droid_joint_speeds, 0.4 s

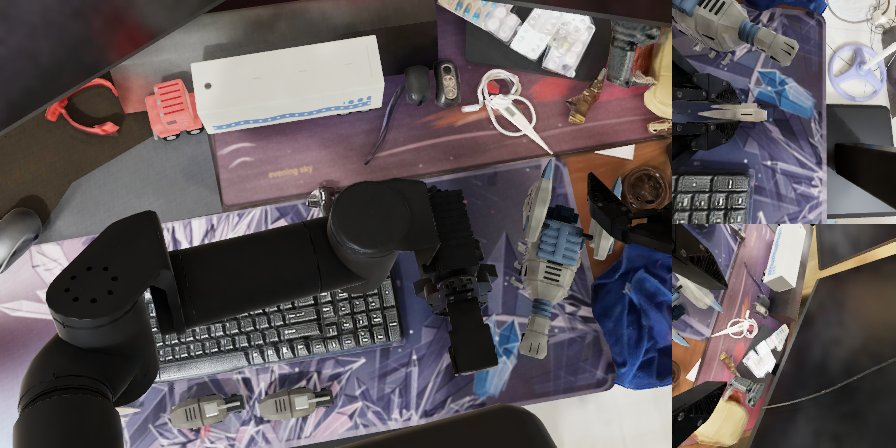R joints 26 -12 -31 -155 -4 71 43, 373 -327 201, 78 24 -58, 29 -96 -1, 108. L joints -60 8 -95 -88 -25 -7 -73, 249 -138 20, -20 -15 -97, -4 99 -15, 22. Camera 167 36 1088, 19 -3 -98, -17 -99 0

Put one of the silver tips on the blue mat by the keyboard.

[0.00, 0.00, 0.00, 0.00, 0.00, 0.00, 0.00, 0.00, 0.01, 0.00, 0.01, 0.00, -0.01, -0.01, 0.00, 0.68]
